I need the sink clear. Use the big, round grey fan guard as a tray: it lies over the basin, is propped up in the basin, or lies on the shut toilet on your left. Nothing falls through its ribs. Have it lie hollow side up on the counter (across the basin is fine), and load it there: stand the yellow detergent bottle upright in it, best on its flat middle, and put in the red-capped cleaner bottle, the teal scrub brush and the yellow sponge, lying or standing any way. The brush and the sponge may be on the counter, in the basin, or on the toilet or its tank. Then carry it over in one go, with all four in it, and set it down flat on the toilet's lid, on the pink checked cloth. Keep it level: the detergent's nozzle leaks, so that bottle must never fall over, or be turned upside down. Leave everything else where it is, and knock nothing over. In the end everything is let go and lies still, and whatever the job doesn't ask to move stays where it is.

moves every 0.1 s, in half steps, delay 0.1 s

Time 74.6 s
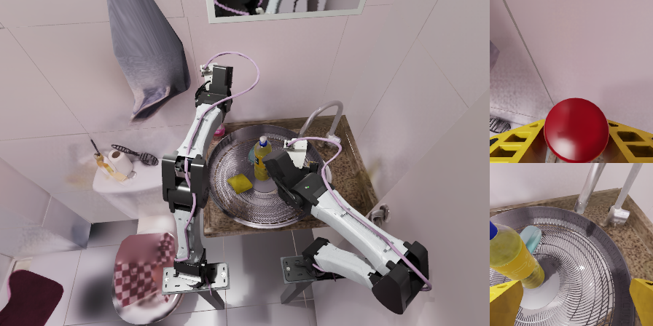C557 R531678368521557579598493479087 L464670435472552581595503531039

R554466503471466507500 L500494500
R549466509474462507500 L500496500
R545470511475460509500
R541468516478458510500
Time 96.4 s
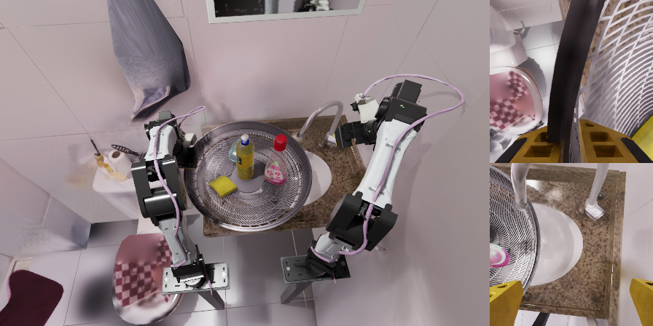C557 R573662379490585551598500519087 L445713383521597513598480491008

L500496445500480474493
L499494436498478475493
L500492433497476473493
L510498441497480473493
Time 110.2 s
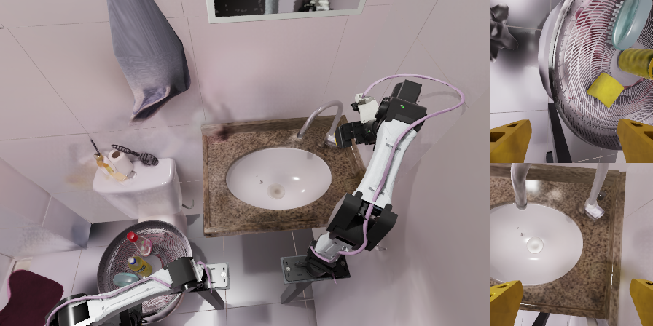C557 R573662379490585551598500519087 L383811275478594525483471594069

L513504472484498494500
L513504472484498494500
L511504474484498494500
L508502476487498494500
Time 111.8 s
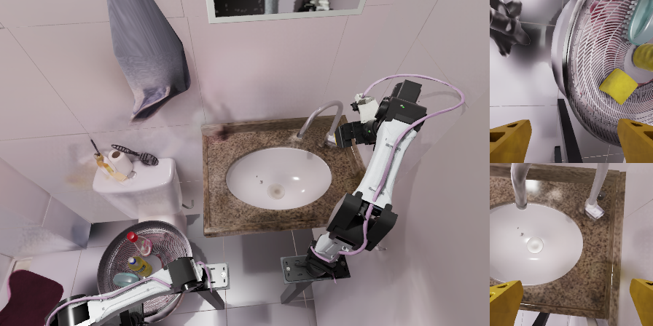C557 R573662379490585551598500519087 L385811272482597518482479596069

hold
hold
hold
hold
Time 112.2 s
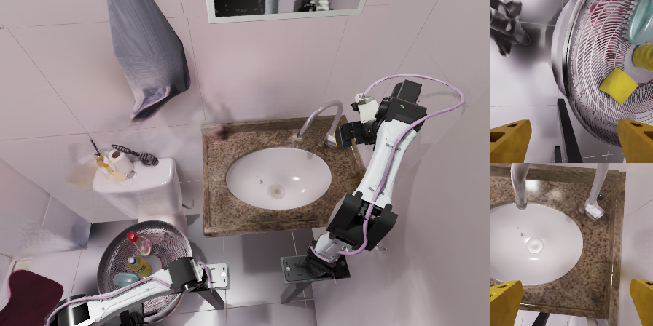C557 R573662379490585551598500519087 L385811272482597518482479596069

hold
hold
hold
hold
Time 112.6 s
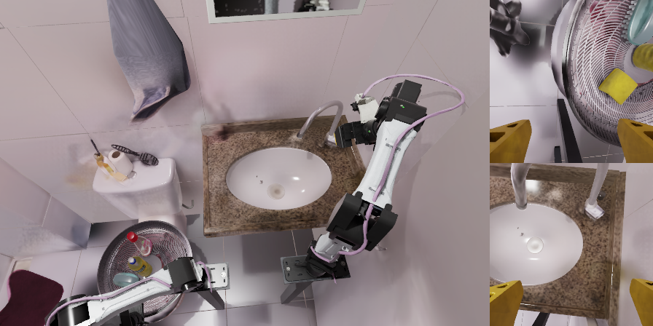C557 R573662379490585551598500519087 L385811272482597518482479596069

done
